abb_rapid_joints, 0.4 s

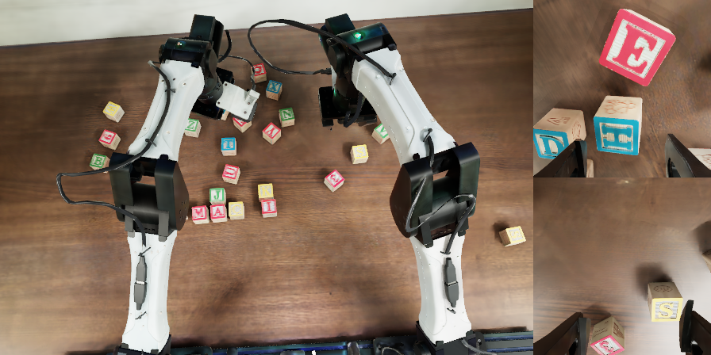R joints 15 135 127 -83 0 14, 445 -131 99, -1 -1 -100, 3 -100 1, 58. L joints -13 147 138 -70 2 100, 525 129 52, 17 -7 -98, -91 37 -19, 48. Camera 47 15 902, 34 2 -94, -5 -100 -4
T_ROB_R: MoveAbsJ [15.1,134.7,126.8,-83.0,0.4,14.1], vmax, fine, tool0;
T_ROB_R: g_MoveTo 58.4;
T_ROB_L: MoveAbsJ [-13.4,147.3,138.3,-69.7,1.8,100.4], vmax, fine, tool0;
T_ROB_L: g_MoveTo 48.1;

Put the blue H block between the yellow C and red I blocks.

T_ROB_R: g_MoveTo 59.0;
T_ROB_L: MoveAbsJ [-13.3,147.7,138.2,-69.0,1.6,100.4], vmax, fine, tool0;
T_ROB_L: g_MoveTo 46.7;
